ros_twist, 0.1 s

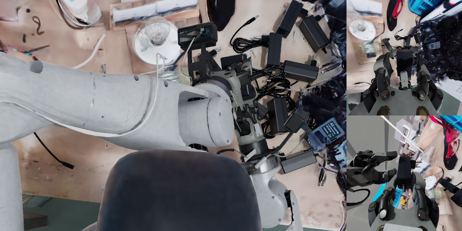R 388 -106 250, 91 36 21, 34 -35 -88, 34. L 421 -87 285, 62 -24 -75, 16 -89 42, 65. Camera 142 0 1280, 17 2 -99, 10 -100 0

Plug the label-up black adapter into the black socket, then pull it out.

right_twist: {linear: {x: 0.000, y: 0.000, z: 0.000}, angular: {x: 0.00, y: 0.00, z: 0.00}}
right_gripper: {position: 0.000}
left_twist: {linear: {x: 0.019, y: -0.003, z: -0.026}, angular: {x: 0.00, y: 0.00, z: 0.00}}
left_gripper: {position: 0.066}
